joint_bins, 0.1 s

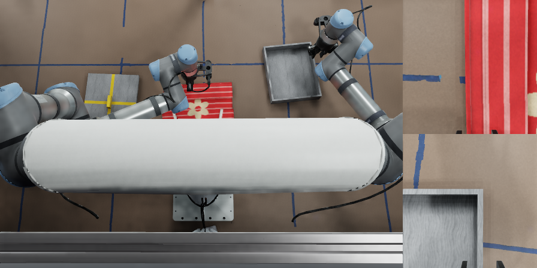R joints 63 -73 82 -74 128 31, 595 -529 92, 0 0 -100, 10 -100 0, 36. L joints -32 -139 -75 -97 -111 22, 483 57 37, 0 0 -100, -100 -2 0, 37. Camera -155 -6 1602, 25 1 -97, -1 -100 -1

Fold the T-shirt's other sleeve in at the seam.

128 128 128 128 128 128 103 128 128 128 128 128 128 106
